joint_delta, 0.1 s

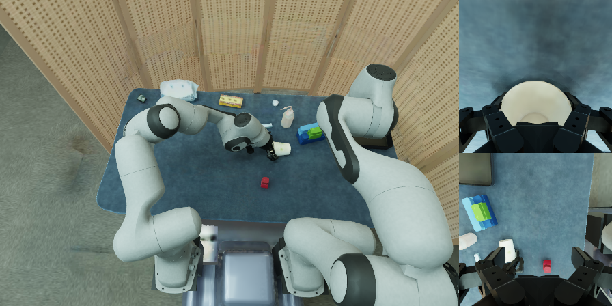R joints -4 -41 -7 -147 -5 108 39, 334 -319 357, 2 -1 -100, -100 1 -2, 85. L joints 21 61 -50 -117 68 168 146, 473 -167 17, 6 -52 -85, 99 12 -1, 67. Camera -161 37 1158, 47 1 -88, 3 -100 0

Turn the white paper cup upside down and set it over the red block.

R504504491490505521483500 L510488488488493490502499
